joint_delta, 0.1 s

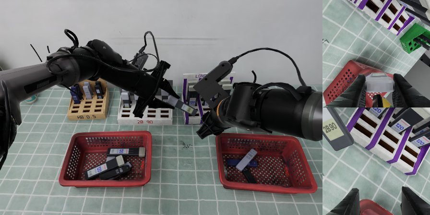R joints 39 96 -62 -44 38 32, 371 -109 141, 59 -4 -80, 48 -78 40, 35. L joints -18 117 -90 -54 52 -30, 415 4 157, 14 -71 -69, 59 -50 63, 22. Camera 18 26 553, 68 1 -73, 0 -100 -2

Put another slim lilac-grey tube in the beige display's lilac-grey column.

R427495479657591617495 L493526374788561499482
